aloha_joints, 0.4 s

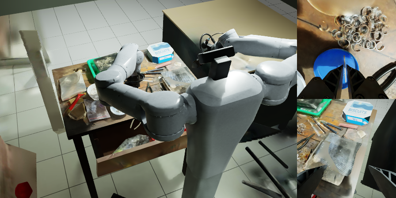R joints -7 -14 -2 -117 107 40 -28, 467 -223 151, 58 21 -79, 34 -94 0, 78. L joints 16 -67 -2 -60 -164 30 78, 509 117 17, 0 0 -100, 38 -93 0, 5. Camera -481 446 984, 67 -27 -69, -38 -92 0
[0.271, -1.163, -0.040, -1.046, -2.855, 0.528, 1.362, 0.07, -0.122, -0.236, -0.041, -2.050, 1.869, 0.703, -0.494, 0.99]

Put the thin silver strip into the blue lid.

[0.263, -1.156, -0.045, -1.059, -2.865, 0.524, 1.375, 0.00, -0.122, -0.236, -0.041, -2.050, 1.869, 0.703, -0.494, 1.00]
